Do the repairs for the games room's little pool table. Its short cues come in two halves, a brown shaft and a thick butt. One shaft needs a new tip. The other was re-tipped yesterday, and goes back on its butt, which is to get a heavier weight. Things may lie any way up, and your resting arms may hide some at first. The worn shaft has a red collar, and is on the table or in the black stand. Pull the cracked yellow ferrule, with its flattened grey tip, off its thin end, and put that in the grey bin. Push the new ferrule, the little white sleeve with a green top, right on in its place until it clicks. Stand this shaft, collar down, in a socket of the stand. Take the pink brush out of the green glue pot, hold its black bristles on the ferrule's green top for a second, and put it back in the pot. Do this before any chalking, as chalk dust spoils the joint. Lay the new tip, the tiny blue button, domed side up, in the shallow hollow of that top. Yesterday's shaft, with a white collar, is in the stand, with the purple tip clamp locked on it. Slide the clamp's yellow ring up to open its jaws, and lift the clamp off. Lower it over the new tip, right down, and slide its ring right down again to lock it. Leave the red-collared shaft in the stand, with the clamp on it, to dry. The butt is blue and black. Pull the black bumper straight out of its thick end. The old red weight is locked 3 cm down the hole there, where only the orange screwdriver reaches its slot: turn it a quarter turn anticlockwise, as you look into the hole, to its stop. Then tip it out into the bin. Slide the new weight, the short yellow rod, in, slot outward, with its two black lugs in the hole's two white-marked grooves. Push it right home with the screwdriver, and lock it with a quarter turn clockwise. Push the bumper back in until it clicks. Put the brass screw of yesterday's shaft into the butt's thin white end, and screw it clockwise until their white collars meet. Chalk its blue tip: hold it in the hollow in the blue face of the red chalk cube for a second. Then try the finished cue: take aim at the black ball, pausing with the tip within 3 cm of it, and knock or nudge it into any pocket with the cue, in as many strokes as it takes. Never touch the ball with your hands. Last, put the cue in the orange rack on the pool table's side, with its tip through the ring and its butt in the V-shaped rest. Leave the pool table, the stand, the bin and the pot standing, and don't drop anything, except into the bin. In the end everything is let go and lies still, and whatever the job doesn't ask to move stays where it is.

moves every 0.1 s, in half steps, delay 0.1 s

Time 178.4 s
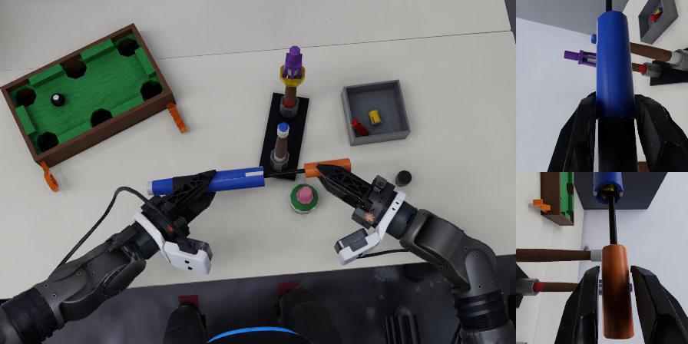C575 R520691305417505555496400504020e576695240 L486694303571515569509595470028e422667243

R472504496
R474504496
R484502497
R484502497
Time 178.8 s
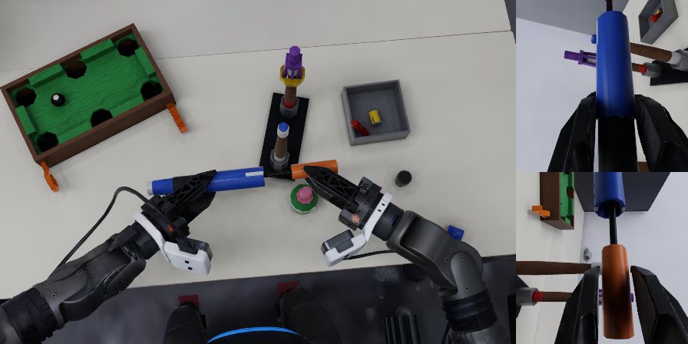C575 R516692305417505555496400504020e574697240 L486694303571515569509595470028e422667243

R482502496
R478502496
R480502496
R486502497
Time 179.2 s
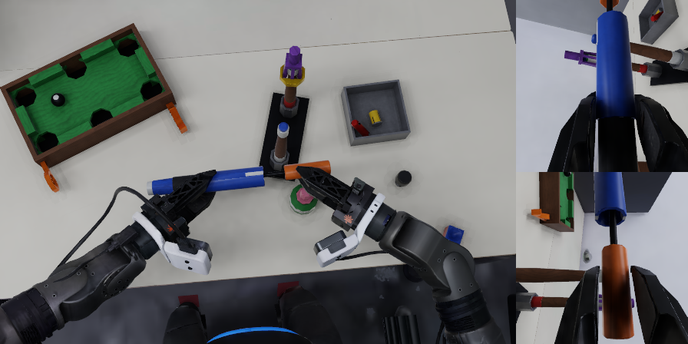C575 R514692305417506555496400505020e573698240 L486694303571515569509595471028e422667243

R492502497
R494500497
R494500497
R494500497
R494500496
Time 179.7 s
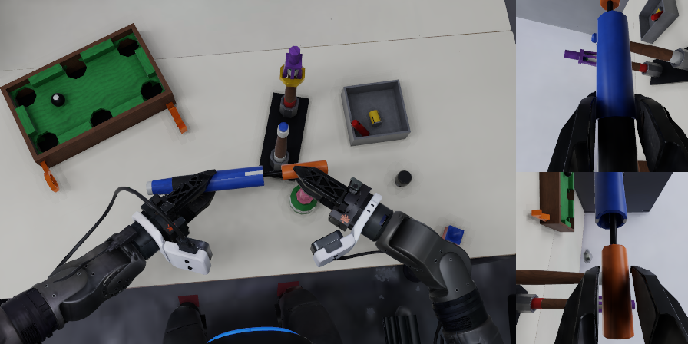C575 R513692305417506556496400505020e573698240 L486694303571515569509595471028e422667243

R496500496
R496500496
R496500496
R496500498
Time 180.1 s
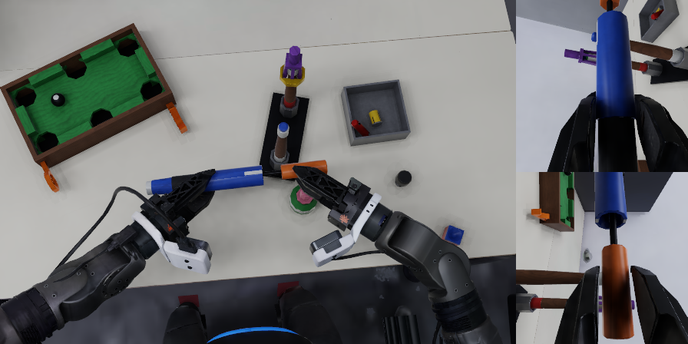C575 R513692305417506556496400504020e573698240 L486694303571515569509595471028e422667243

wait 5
R504500498498500502490
R510500499
R512500499
R516500501496498502490
R520502504494500501490
R520502506494502501490 L498500504
